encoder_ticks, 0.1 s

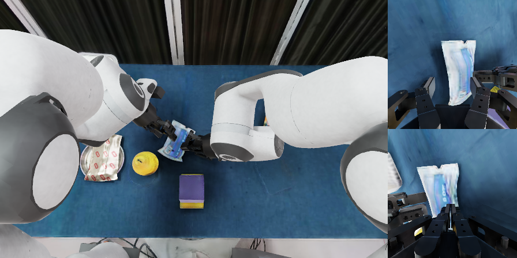R joints -10 28 40 -141 115 158 -111, 375 62 29, 13 70 -70, -36 -62 -70, 1. L joints -2 16 -4 -142 -47 140 10, 404 130 41, -18 -47 -86, -30 -81 51, 55. Camera 112 12 865, 36 3 -93, 9 -100 0
1935,2364,2504,447,3359,3847,790,1,2024,2230,2004,428,1518,3635,2164,55

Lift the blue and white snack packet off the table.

1937,2374,2497,450,3364,3846,777,0,2025,2234,2000,428,1502,3635,2177,55
